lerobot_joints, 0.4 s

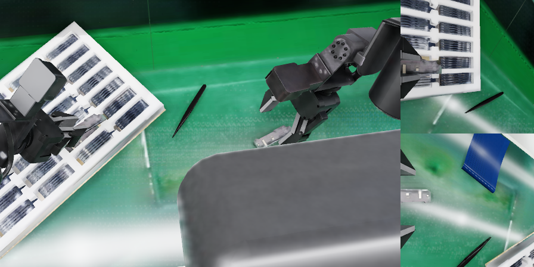R joints -30 -44 54 -101 7 18 70, 356 -107 59, -17 48 -86, 94 34 0, 62. L joints 8 48 -8 -124 10 55 -42, 377 246 86, 35 -45 -82, -79 -61 0, 18. Camera 45 66 881, 35 -4 -94, -11 -99 0
{"right_j1.pos": -30.4, "right_j2.pos": -44.2, "right_j3.pos": 53.6, "right_j4.pos": -101.4, "right_j5.pos": 7.3, "right_j6.pos": 17.8, "right_j7.pos": 70.0, "right_grip.pos": 58, "left_j1.pos": 7.6, "left_j2.pos": 47.9, "left_j3.pos": -7.8, "left_j4.pos": -123.9, "left_j5.pos": 9.6, "left_j6.pos": 54.7, "left_j7.pos": -42.0, "left_grip.pos": 17}

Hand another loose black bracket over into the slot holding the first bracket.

{"right_j1.pos": -29.9, "right_j2.pos": -44.8, "right_j3.pos": 54.0, "right_j4.pos": -98.5, "right_j5.pos": 7.7, "right_j6.pos": 14.2, "right_j7.pos": 69.1, "right_grip.pos": 58, "left_j1.pos": 9.0, "left_j2.pos": 47.3, "left_j3.pos": -7.5, "left_j4.pos": -119.9, "left_j5.pos": 9.0, "left_j6.pos": 50.9, "left_j7.pos": -41.4, "left_grip.pos": 0}
